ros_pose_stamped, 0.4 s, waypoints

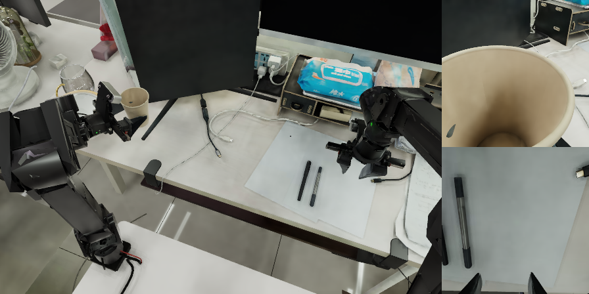R 360 -183 106, 4 2 -100, 3 -100 -2, 34. L 329 402 140, 86 -46 -22, -48 -88 -6, 64. Camera -137 -28 726, 58 23 -78, 36 -93 0
right_pose: {position: {x: 0.3603, y: -0.1829, z: 0.1059}, orientation: {x: -1.000, y: -0.015, z: -0.021, w: 0.009}}
right_gripper: {position: 0.0343}
left_pose: {position: {x: 0.3293, y: 0.4021, z: 0.1400}, orientation: {x: 0.752, y: -0.213, z: 0.610, w: 0.130}}
left_gripper: {position: 0.0643}

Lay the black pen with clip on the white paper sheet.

right_pose: {position: {x: 0.3602, y: -0.1827, z: 0.1059}, orientation: {x: -1.000, y: -0.015, z: -0.020, w: 0.010}}
right_gripper: {position: 0.0344}
left_pose: {position: {x: 0.3197, y: 0.5554, z: 0.1585}, orientation: {x: 0.769, y: -0.129, z: 0.624, w: 0.046}}
left_gripper: {position: 0.0619}
